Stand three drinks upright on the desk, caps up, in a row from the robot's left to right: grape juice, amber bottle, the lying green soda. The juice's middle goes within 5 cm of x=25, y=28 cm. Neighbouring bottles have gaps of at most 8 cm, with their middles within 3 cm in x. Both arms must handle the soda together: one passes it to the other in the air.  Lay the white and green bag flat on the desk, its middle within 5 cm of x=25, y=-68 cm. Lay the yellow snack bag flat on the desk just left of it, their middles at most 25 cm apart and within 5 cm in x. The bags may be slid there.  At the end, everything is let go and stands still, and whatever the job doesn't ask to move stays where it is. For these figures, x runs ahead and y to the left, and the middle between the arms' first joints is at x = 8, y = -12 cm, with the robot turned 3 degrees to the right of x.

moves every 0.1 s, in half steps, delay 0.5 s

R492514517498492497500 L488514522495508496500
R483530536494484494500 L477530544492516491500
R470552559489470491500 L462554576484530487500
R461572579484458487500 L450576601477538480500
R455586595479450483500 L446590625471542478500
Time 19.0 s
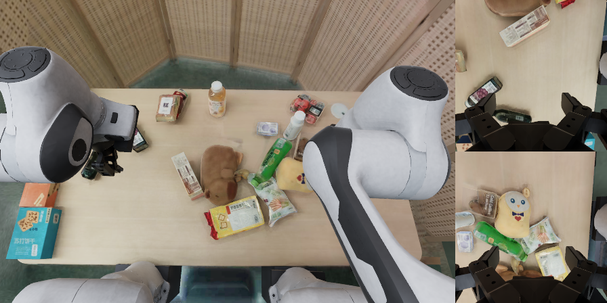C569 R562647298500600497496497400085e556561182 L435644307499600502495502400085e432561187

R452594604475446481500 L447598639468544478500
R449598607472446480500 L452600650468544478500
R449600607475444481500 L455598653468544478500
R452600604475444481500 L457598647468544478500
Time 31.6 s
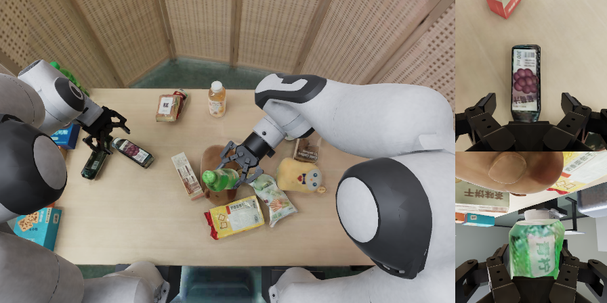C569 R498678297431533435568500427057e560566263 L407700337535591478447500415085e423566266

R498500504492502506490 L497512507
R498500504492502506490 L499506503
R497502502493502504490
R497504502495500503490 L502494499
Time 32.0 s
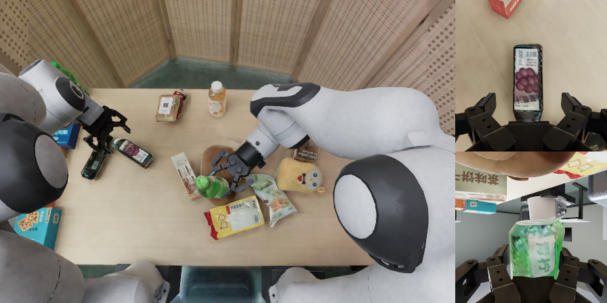C569 R492678292427524436566502425057e560567264 L407701338535591478447500415085e423566267

R498502504 L502494499
R498500504 L502494496
R499498506 L502494496
R501498504 L502494496
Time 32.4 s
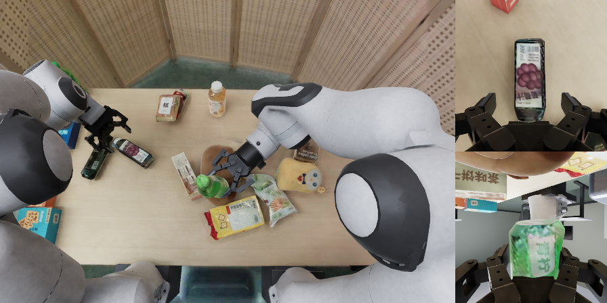C569 R492677292426522436566502425057e560567265 L407703339535591478447499415085e423568270

L502494496
L502494496
L502494496
R502502496 L502494496
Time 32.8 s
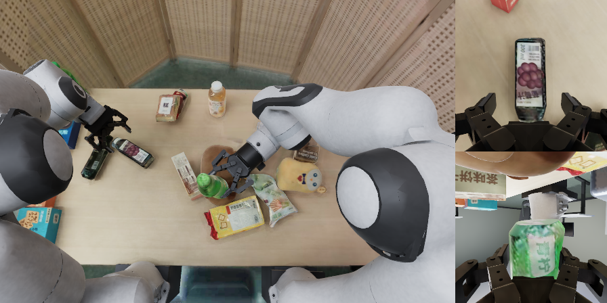C569 R491678292426519436565501424057e561568266 L407703339534591478447500415085e423568270

R502502496 L502496496
R502502496 L501496494
R502502496 L503498493
R502502496 L503500493
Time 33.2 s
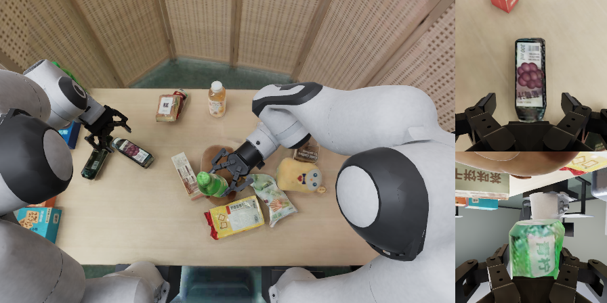C569 R491678293426519436565502424057e561569266 L407703339534591478447500415085e423568270

R502502496 L501500494
R502502496 L501500497
R502500496
hold
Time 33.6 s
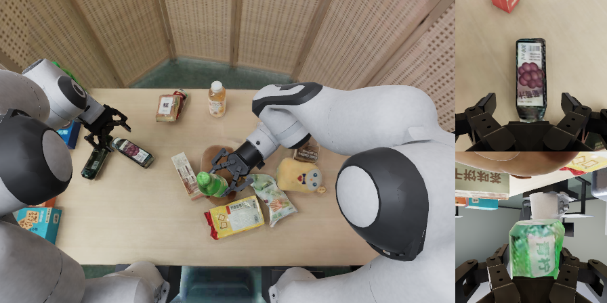C569 R491678293426519436565502424057e561569266 L407702339534591478447500415085e423568269

hold
hold
L510526493
L518552488498498501500
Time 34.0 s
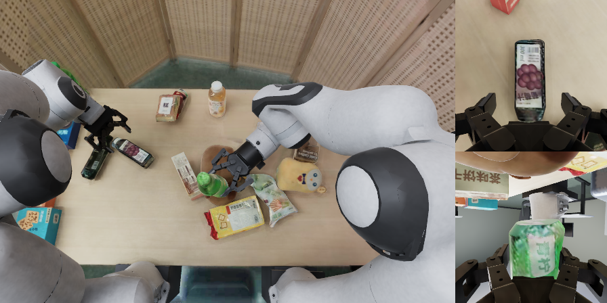C569 R491678292426520436566502425057e561569266 L407702339535591478447500415085e423568269

L526576485
L529594486
L525592491
L518584495
L507560503
L501538509
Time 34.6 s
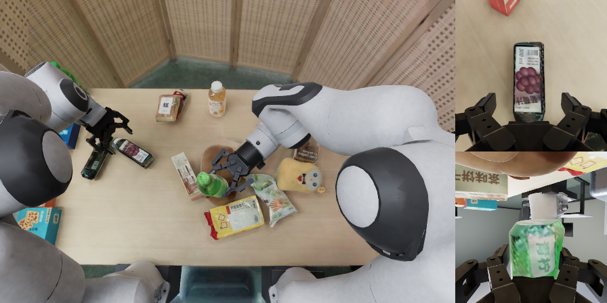C569 R491678292426520436566501425057e561569266 L409705337535591478447499415085e424568270

L496524512
L494518513
L496516515504500502460
L497516514504500502460
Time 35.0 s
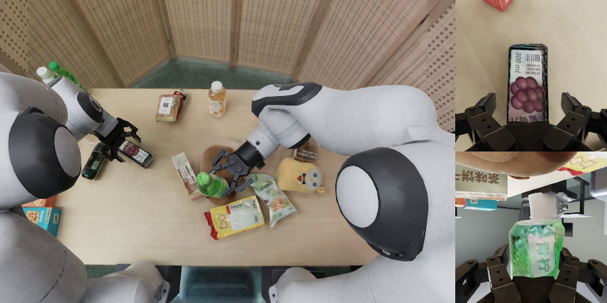C569 R491678292426520435566501425057e561569266 L413714334535591477448498415085e424570273

L498516511503500501460
L499516506502500499460
L498512504500500500460
L498512504500500500460
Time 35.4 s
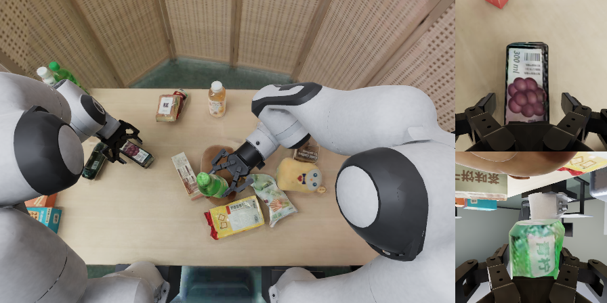C569 R491678292426520435566501425057e561569266 L413716333535591477448498415084e424572274

L498512504500500500460
L498512504
L498512504
L498512504
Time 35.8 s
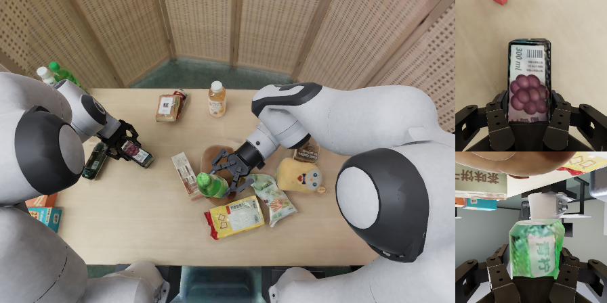C569 R491678292426520435566501425057e561568266 L413717334534591478448499415052e424572274

L498512504
L502488499
L506462494499498503490
L507438481496488515490
L508412466493480529490
L500390440490470543490
L499374419490464550490
L489374401490460553490
L481380392490458553490
L470396390491458552490
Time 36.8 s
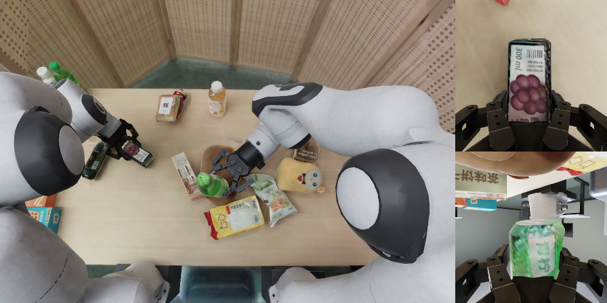C569 R492678292426520436566501425057e561568266 L413715334531592478451495413051e426569271

L463408390490458553490
L456422392490458553490
L451432395488458554490
L449442399489458555490
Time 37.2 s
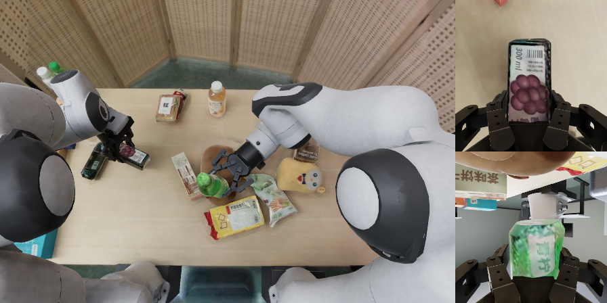C569 R492678292426520436566501425057e561568266 L412701325509596474471478407051e429561257

L448448400490460557490
L449454402490460557490
L450458401490460560490
L453462401490460560490
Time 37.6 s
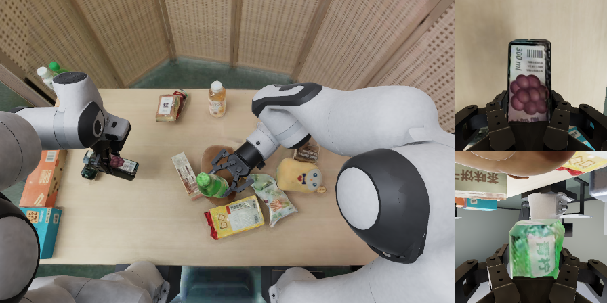C569 R492678292426520436566501425057e561568266 L406691311490594467499467406051e428555242

L455466400490460560490
L462470400491462562490
L466474400489462563490
L473482402489462563490
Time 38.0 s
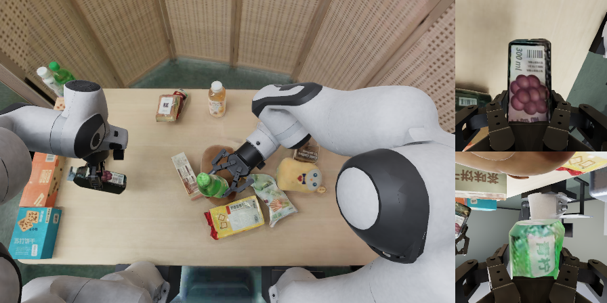C569 R492678292426520436566501425057e561568266 L400688299475587458524463410051e428554236

L480488405487462564490
L484502415486464565490
L487514422484464566490
L487532441483466564490
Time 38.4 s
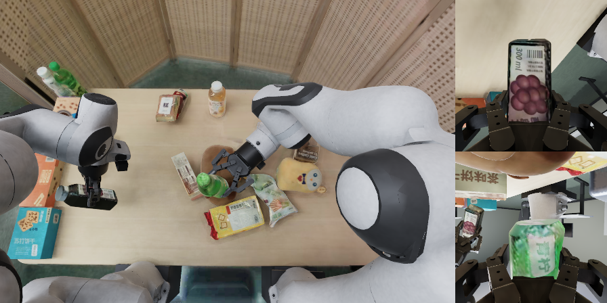C569 R492678292426520436566501425057e561568266 L396686283462573443555468423051e429554235

L490544456482468560490
L489548476485476546490
L491550494488484532490
L490544507493492522490
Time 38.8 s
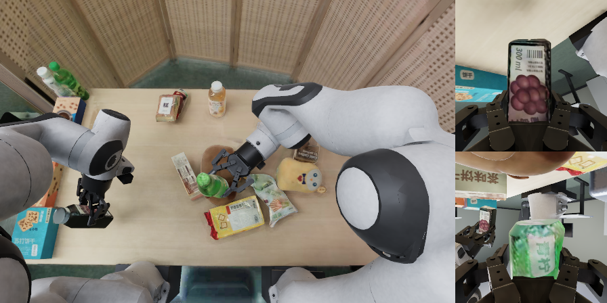C569 R492678292426520436566501425057e561568266 L397687270458561432574480436051e430554239

L492536510496496515490
L492526510498498511490
L494520509499498510490
L494514509501498509490
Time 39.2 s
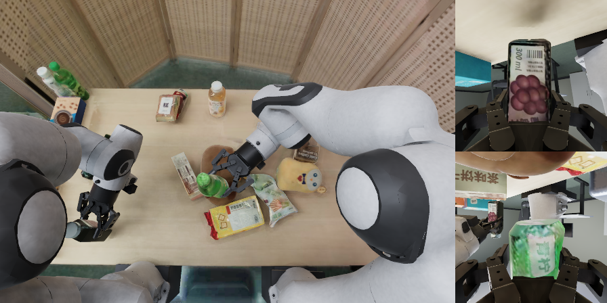C569 R492678292426520436566501425057e561568266 L396696262457545422586495450051e431560256

L494510506501498509490
L494504506501498509490
L494504506501498509490
L493504504501498509490
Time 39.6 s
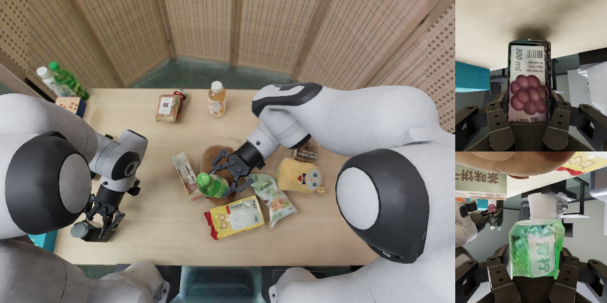C569 R492678292426520436566501425057e561568266 L396703262456542420587496450051e432565266

L493504504501498509490
L493504504501498509490
L493504504500498507490
L494504506500498507490
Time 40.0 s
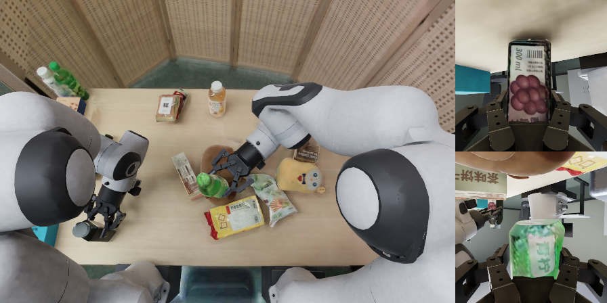C569 R492678292426520436566501425057e561568266 L396704262456542420587497451051e432566268

L494502506
L493502504
L493502504
L493502504
L493502504501500504526
L493502504499500503526
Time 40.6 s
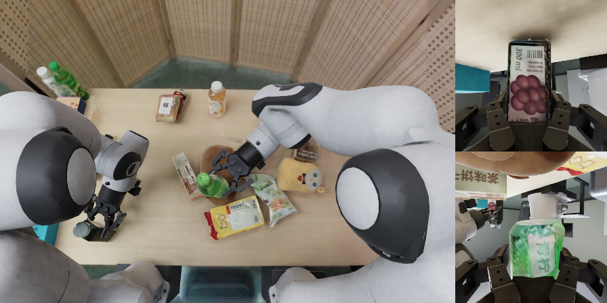C569 R492678292426520436566501425057e561568266 L396704262456541420587498451051e432566268

L493502504499500503526
L493502504499500503519
L495500503499500503507
L496498501
